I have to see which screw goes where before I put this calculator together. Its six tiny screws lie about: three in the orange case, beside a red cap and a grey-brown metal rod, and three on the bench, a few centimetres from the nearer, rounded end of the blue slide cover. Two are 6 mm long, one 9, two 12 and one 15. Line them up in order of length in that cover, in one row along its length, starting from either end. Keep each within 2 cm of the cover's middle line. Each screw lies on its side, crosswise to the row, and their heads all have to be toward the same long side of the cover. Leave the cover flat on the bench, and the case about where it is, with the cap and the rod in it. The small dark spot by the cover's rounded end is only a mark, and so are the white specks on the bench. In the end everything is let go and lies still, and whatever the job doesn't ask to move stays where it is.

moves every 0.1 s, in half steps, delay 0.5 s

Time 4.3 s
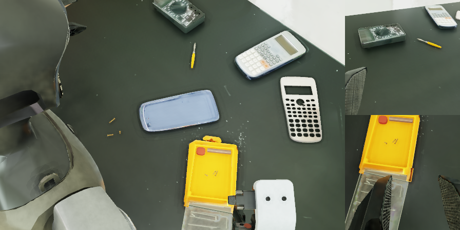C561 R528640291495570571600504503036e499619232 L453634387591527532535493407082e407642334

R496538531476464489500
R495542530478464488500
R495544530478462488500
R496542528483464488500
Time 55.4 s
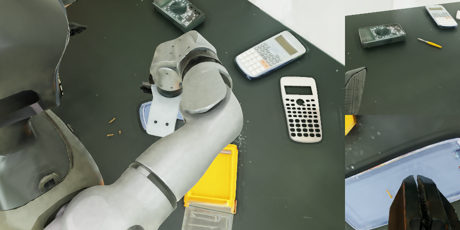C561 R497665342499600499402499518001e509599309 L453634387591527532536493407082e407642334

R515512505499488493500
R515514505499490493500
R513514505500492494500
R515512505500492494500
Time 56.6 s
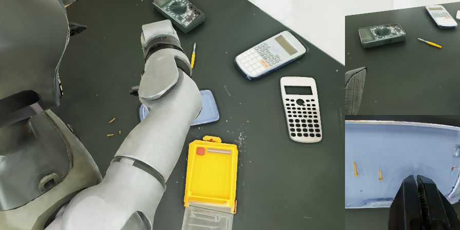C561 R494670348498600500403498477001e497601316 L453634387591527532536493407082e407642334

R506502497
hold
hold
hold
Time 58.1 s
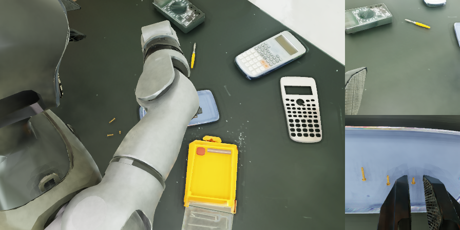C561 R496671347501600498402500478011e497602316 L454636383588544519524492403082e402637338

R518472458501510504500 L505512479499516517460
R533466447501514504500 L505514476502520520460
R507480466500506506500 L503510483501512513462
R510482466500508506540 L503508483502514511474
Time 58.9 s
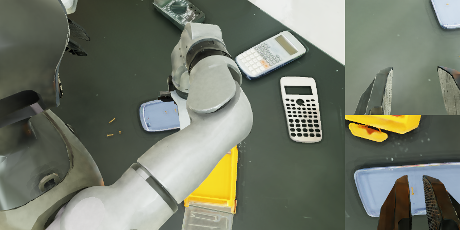C561 R508660337503600498401503490011e513593306 L458643373571571494499493400029e397625346

R524486458501510504510 L508510482505518511500
R540482446501516504500 L506514478508522514500
R521488467500506503500 L505508487504514510500
R524488467501506501500 L505508487505514509500
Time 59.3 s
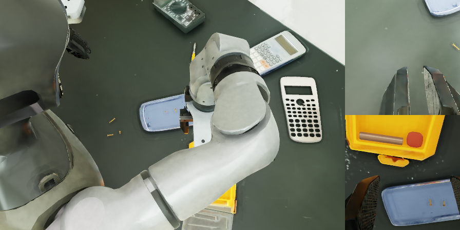C561 R515657329502600498400502499064e519590297 L458645369562577488489494401012e397622349

R533486459503510503500 L508510485507518510500
R546480449503516503500 L508516479509524513500
R525486471501508501500 L505510487507516507500
R527486470501506501500 L505512485507516507500
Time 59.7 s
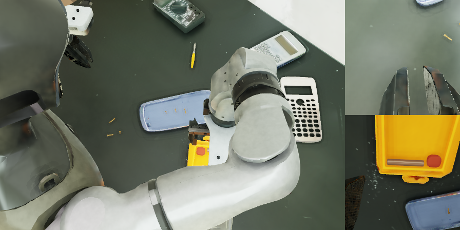C561 R521654320501600498400501508081e523588289 L459648365554582483478495403012e398618352

R534486460503510503500 L506512483510518507500
R548482449503514500500 L508516479510524510500
R547476453503514500500 L507524475511530512500
R542474458503512500500e493480469 L508526473512532510500
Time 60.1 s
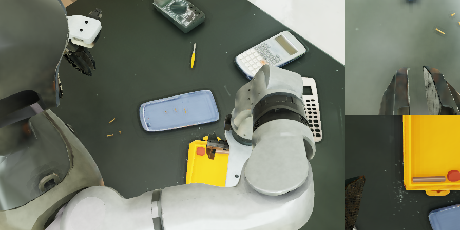C561 R528652312501600498401501516081e525587280 L460650361546586480466496406012e400616355

R532478470501508499500e492480480 L504522477510526507500
R519490485 L504524477508524506500
R504500496 L506524480508524503500
R501498504 L508522482508526503500e519494515
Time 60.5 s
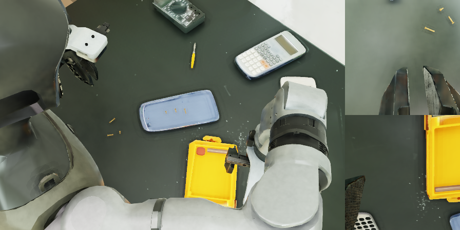C561 R535650303499600498403500525081e525586274 L462653356538590477454497411012e402614357

R500496506 L505516487506518503500e515494510
R501496507 L503514492504512502500
R500496506 L502516493503508500500
R500498506e496486504 L506512497503508497500
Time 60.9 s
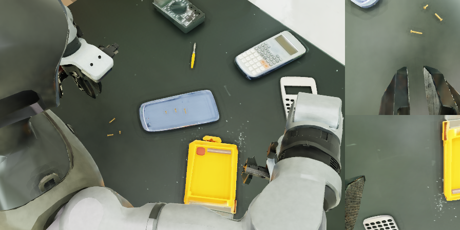C561 R540647298499600498405500530081e524584270 L463657351530592476439499421012e406613360

R500498506e496484504 L510508499503508497500
R496504498 L511508500503508497500
R493506496 L510510502504506499500
L507510502504506499500
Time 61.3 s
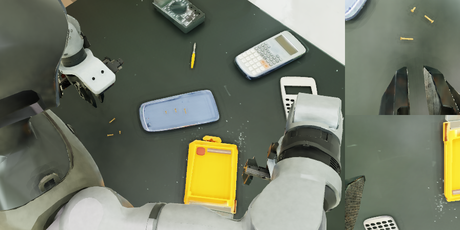C561 R540647298499600497405500530081e524584270 L463660348525593474431499428012e408612362

L507506504504504499500
L505502506
L507498507
L507496507
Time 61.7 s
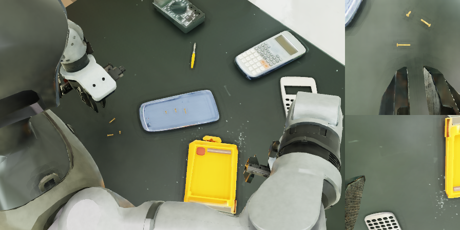C561 R540647298500600499404501529081e524582270 L463662346524593473427499432012e409614362

L507496507
L507496507
L507498507
L505498506
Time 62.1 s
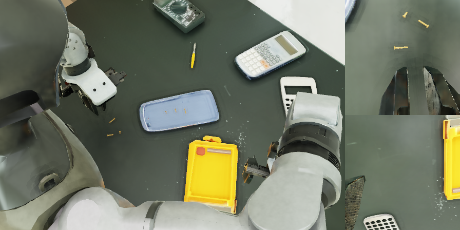C561 R540647298500600498404500529081e524582271 L463664345523594473425499434012e410614362

L503500503
hold
hold
L501500501504510502500
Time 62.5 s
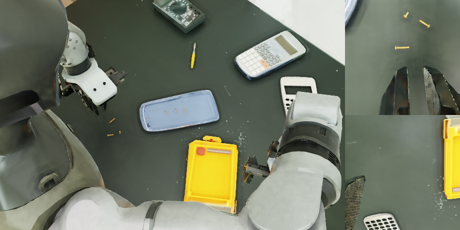C561 R540647298500600498404500529081e523582271 L463664345523594474425500434012e410614362

L501502501508522506500
L501504499514534512500
L497508497516538515500
L494512497516540515500
L493512498516540515500
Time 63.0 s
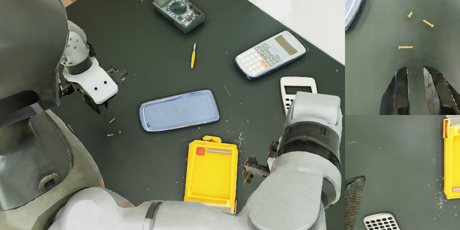C561 R540647298500600498404500529081e523582271 L464663346523594475425501434012e411614363

L496510498518540513500
L497510500518542511500
L497510500518542508500
L497510500518544508500
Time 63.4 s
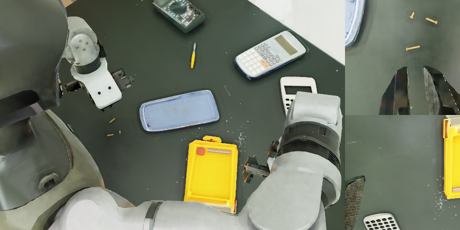C561 R540647298500600498404500529081e523582271 L466663346515597480413504451012e416614365

L500508500518544505500
L500506500517544503500e525482509
L500506500515544502500e522478509
L499508499515544502500
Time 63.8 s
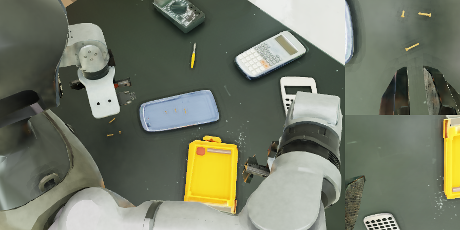C561 R540647298500600498404500529081e523582271 L466664346506599488403502474012e422614367

L496510496513546502500
L502506496513548499500
L503506497511548498500
L504506499511546498500
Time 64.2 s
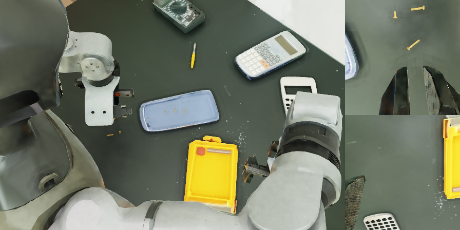C561 R540647298500600498404500529081e523582271 L467665346502600499400502500012e427613369

L506506500509548497500
L506506500507548496500
L504508499506548497500
L503508500506546497500
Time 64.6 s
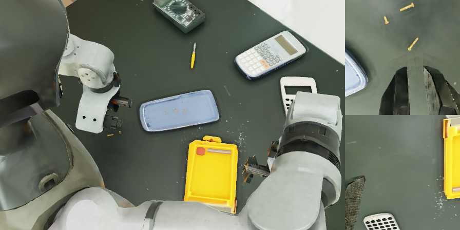C561 R540647298500600498404500529081e523582271 L467666346503600507404501527012e429610369

L503510500504542499500
L500512500503536500500
L499508499501522501500
L499504499499510501500
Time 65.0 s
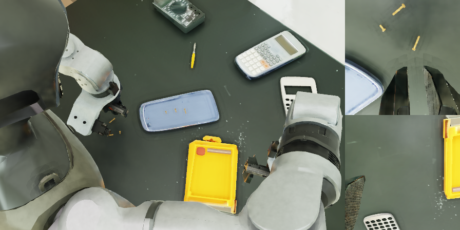C561 R540647298500600498404500529081e523582271 L468667346508599510414502550012e429609370

hold
hold
hold
hold
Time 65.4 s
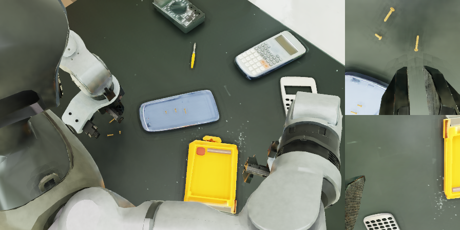C561 R540647298500600498404500529081e523582271 L468668346513599511430501572012e430608370

hold
L496502498
hold
hold
